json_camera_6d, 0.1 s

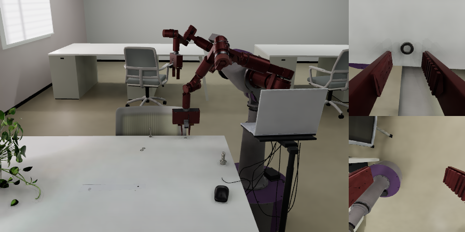R 11 -286 2340, -1 95 31, -30 -29 91, 92. L 68 104 2007, -1 88 48, -100 3 -7, 37. Camera 816, 0 -94 -34
{"right": {"position": [0.011, -0.286, 2.340], "rotation": [-0.954, 0.084, -0.287, -0.299, -0.295, 0.908], "gripper": 0.092}, "left": {"position": [0.068, 0.104, 2.007], "rotation": [0.071, 0.477, -0.876, -0.997, 0.027, -0.067], "gripper": 0.037}}

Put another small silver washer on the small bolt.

{"right": {"position": [0.011, -0.286, 2.340], "rotation": [-0.954, 0.084, -0.287, -0.299, -0.296, 0.907], "gripper": 0.092}, "left": {"position": [0.068, 0.112, 2.010], "rotation": [0.069, 0.478, -0.876, -0.998, 0.030, -0.062], "gripper": 0.037}}
